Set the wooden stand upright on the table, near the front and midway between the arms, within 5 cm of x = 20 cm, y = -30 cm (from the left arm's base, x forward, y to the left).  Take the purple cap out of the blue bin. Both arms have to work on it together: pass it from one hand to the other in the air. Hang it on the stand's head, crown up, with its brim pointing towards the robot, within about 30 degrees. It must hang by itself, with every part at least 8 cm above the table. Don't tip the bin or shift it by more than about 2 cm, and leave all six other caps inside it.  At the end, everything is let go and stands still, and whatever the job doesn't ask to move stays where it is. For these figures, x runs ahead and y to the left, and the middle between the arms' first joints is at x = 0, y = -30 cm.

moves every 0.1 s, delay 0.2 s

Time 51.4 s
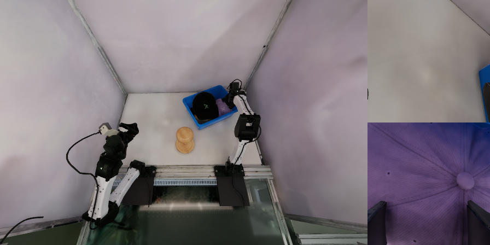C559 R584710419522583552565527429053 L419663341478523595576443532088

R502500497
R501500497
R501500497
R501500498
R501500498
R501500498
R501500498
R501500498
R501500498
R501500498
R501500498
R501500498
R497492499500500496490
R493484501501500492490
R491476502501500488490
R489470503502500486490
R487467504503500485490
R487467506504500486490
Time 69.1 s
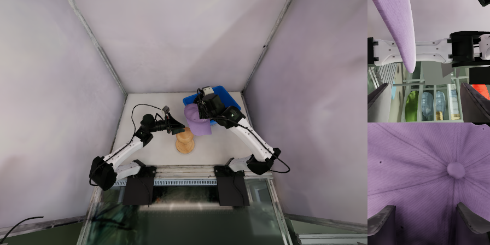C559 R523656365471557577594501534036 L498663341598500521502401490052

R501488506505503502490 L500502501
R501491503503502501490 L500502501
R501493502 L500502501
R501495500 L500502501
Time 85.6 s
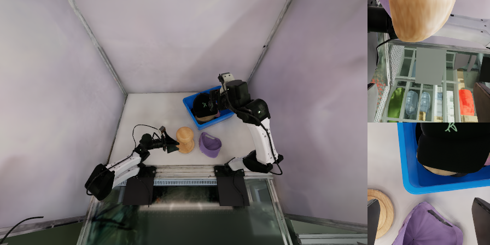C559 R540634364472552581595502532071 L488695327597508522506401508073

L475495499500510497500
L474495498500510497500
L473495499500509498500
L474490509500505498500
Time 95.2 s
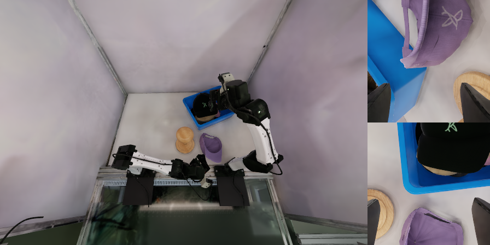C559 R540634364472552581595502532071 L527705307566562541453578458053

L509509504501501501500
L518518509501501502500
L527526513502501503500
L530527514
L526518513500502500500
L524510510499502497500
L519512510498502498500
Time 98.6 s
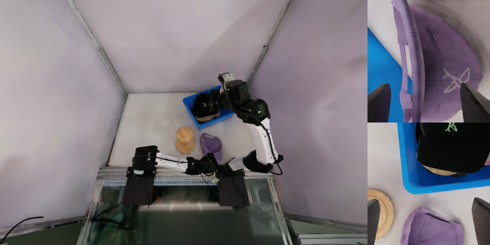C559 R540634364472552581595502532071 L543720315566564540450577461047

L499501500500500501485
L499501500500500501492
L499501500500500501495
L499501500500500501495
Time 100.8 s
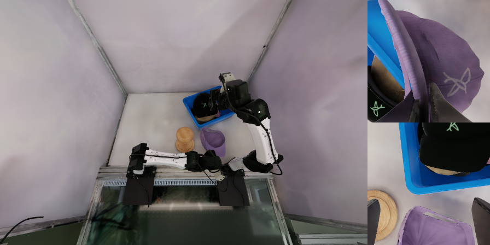C559 R540634364472552581596506529071 L544695315564565541450576458005

R507506499491513520500 L499438517497483469496
R507505498491515521500 L499433519496481465496
R505504498491515522500 L497432520496481463496
R503505498491515523500 L495436521495481463496
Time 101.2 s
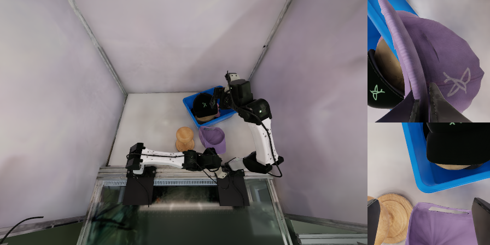C559 R543635365475554581596522515071 L543686317568556548467581452005

R504506498490515523500 L493440521495481463496
R505506498490515523500 L492442520494481463496
R504505498491515523500 L490442520494482462496
R504506498491515523500 L488442521493482462496
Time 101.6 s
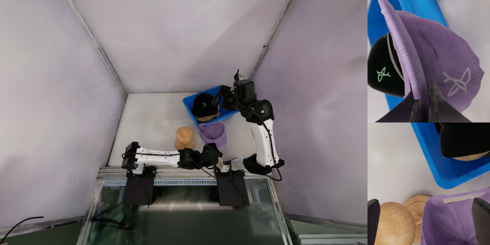C559 R545636365477555580592539499071 L543677321571543556491584446005

R503505498491515523500 L486442522493483461496
R503503500491515523500 L485442522492483461496
R503503500491515523500 L483445522492484461496
R504505500491515522500 L482446522492485461496
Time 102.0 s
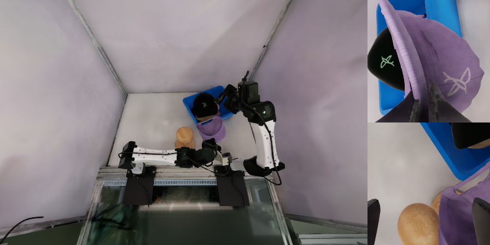C559 R548638365478558579581556481071 L541670326571529564519580443005

R504506499490515522500 L480448523492485460496
R504505499491516522500 L479449523492486460496
R503504499491515521500 L478450523493487459496
R502505498491513520500 L476450523493487459496
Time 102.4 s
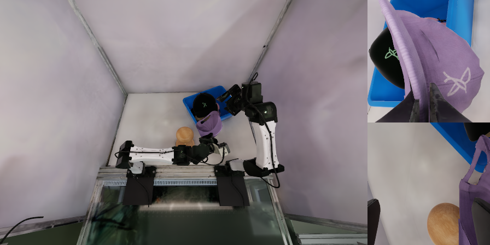C559 R551639366480560577562569463071 L537662332567514573549566443005

R501503498494509514500 L475451523493488459496
R499503498495505509500 L474451523494489458496
R498503497497502505500 L472453523494490458496
R498503498498501503500 L470454522495490458496
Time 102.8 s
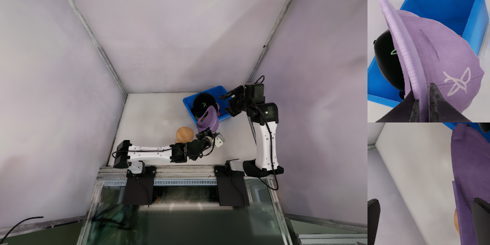C559 R552639366480561576547575453071 L533657339560501580570547447005

R498503498 L468455522495491458496
R498503498 L467456521496492458496
R499502499 L473460515498494466496
L474461512499495468496
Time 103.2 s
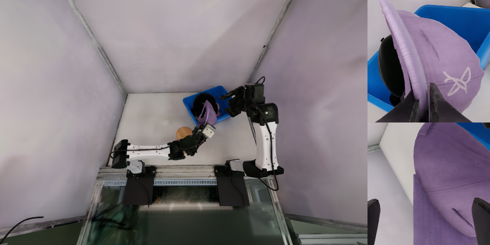C559 R552639366479562576545575451071 L527653345551492586584527453005

L476464509500497470496
L476467509500497472496
L476468508500497475496
L478468506501498476496
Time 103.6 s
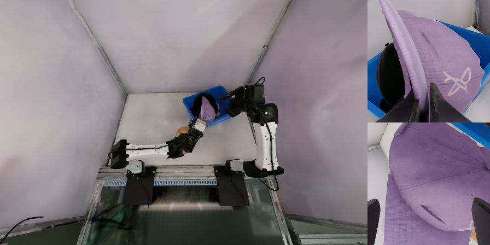C559 R552640365479562576544575451071 L522649350542483589591506458005

L480470503501499478496
L480472503502499480496
L480473504502499481496
L480473504502499481496
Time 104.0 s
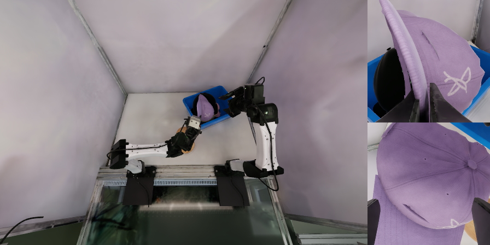C559 R552640365479562576544575451071 L519647352537479591592495461005

L481474503502499482496
L484474500502500484496
L487476498502501487496
L488477498502501489496
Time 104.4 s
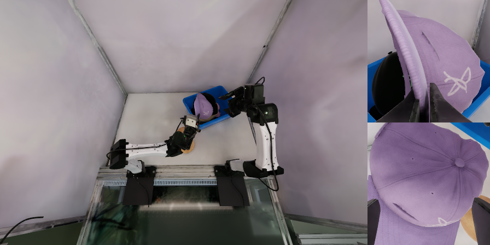C559 R552640365479562576544575451071 L517646354534477591592489463005

L488478498502501490496
L488478498502501490496
L490480498502501491496
L493486499502501493496
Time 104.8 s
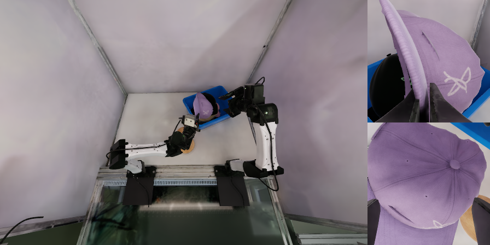C559 R552640365479562576544575451071 L516644354533475591592485463005

L499495499501501497496
L504503500
L505505500
L505505500
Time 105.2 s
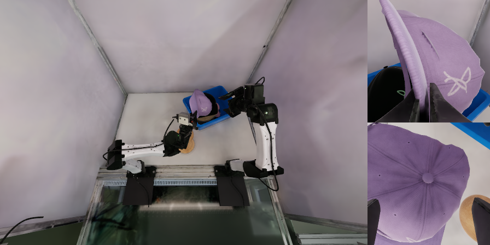C559 R552640365479562576544575451071 L513639353530471591590478463005

L505505500
L505505500
L505505500
L504505500
L504505500
L503505500
L503504500
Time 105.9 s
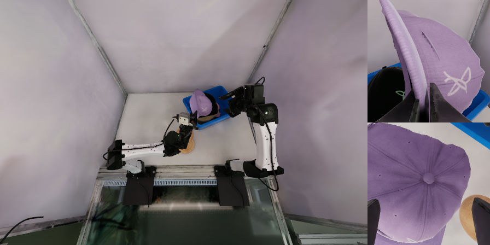C559 R552640365479562576544575451071 L513639353531471590590478462005

L501502500
hold
hold
hold
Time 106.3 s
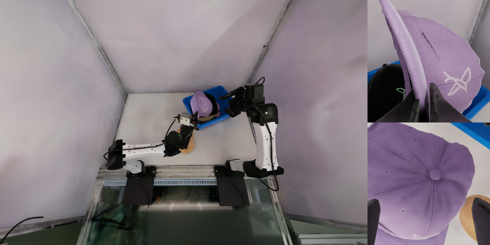C559 R552640365479562576544575451071 L514640353532472591590480462005

hold
R490505504499497502500
R481509507498495504500
R472513511498494505500
R466510514500493506500
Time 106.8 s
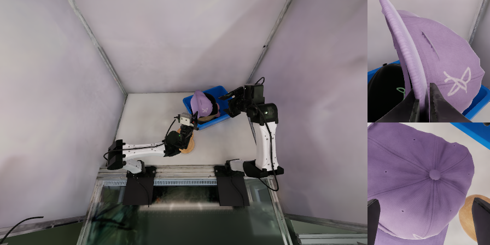C559 R552641365479563575544574450071 L514640353532472591590480462005

R471505515502495506500
R476502515503497505500
R479501514504499503500
R480501512504499502500
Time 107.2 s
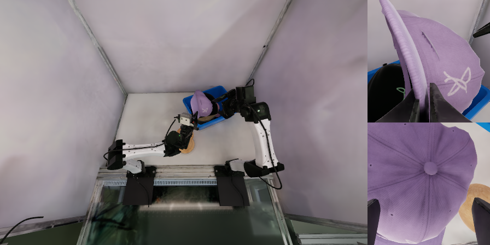C559 R544647366472566570545573449071 L514640353532472591590480462005

R485500511504500502500
R490499511504501501500
R491498511504502501500
R490498510504501500500
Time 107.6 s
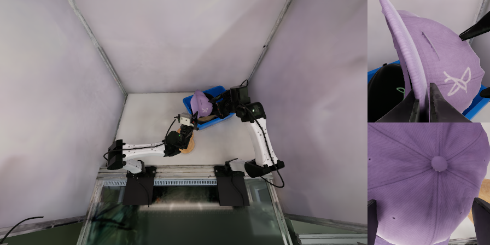C559 R539649367469565569544574450071 L514640353532472591590480462005

R489499510504501500500
R490500510504502500500
R492500510503502500500
R495498509503502500500
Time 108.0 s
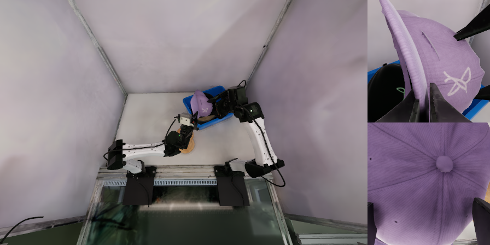C559 R536650368468565569544575450071 L514640353532472591590480462005

R497496509504502500500
R497496508503501500500
R497497508503501500500
R497497507
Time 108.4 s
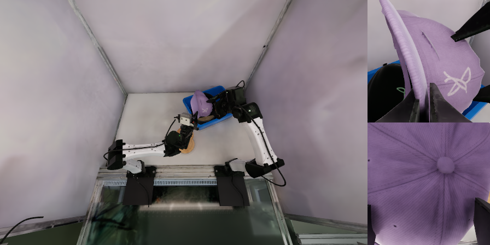C559 R535650368469565570543575450071 L514640353532472591590480462005

R497497506
R498497504
R498497502
R498497502
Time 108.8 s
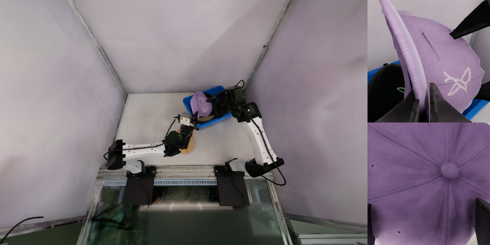C559 R535650369470564571544575450071 L514640353532472591590480462005

R498497502
R499497502
R499497501
R499498500
R499498500
R500498500
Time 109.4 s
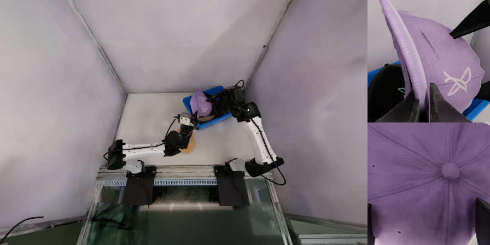C559 R535650370470564571543575451071 L514640354531472591591480463005

hold
hold
R500499500501500500460
R500499500501500500460
R500499500500501501460 L502501499
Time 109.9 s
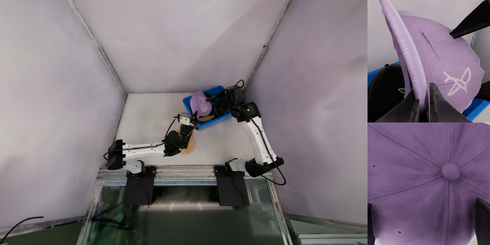C559 R535650370470563571544576451066 L513640354531472591591480463005

R502503497498500499462 L502502500
R502503497498500499463 L502502500
R501503497499500499464 L502502500
R502503497499500499464 L502502500
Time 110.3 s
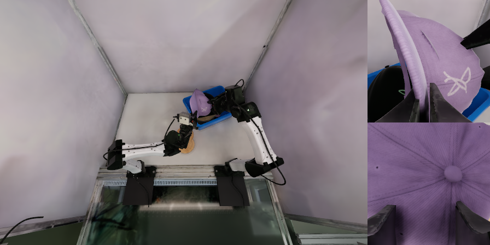C559 R534649371469562572543577453037 L513640354531472591591479463005

R501503497 L502502500
R501503497 L502502500
R501503497 L502502500
R501503497 L502502500
R501503497 L502502500
R501502497 L502502500
R501502498 L501501500
R500502498 L501502500
R500502498
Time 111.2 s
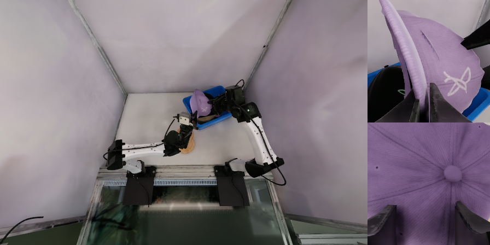C559 R535649370470562572543577452036 L513640354531472591590479462005

R500502498
R500502498
R500502498
R500502499
R500502499
R500502499
R500502499
R500502499
hold
L500501501500500501540
L500501501500500501540
L500501500500500501540
R499495504 L499501501500499500529
R499493505503501502490 L499501501500499500525
